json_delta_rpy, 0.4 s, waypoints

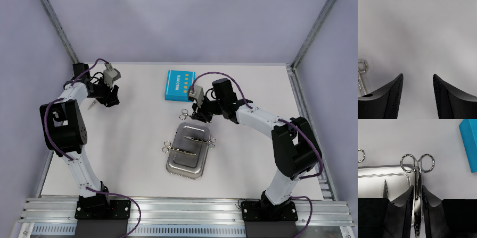R 356 -32 123, 27 78 -57, 95 -31 4, 11. L 465 321 92, 51 -51 -69, -70 -72 1, 43. Camera -180 18 965, 52 1 -85, 1 -100 -1

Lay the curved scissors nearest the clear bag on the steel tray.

{"right": {"position": {"x": -23.7, "y": 35.0, "z": -17.7}, "rotation": {"roll": 0.5, "pitch": -0.4, "yaw": -1.6}, "grip": 0.00}, "left": {"position": {"x": 35.4, "y": 55.8, "z": -17.2}, "rotation": {"roll": 1.1, "pitch": -0.2, "yaw": 8.3}}}
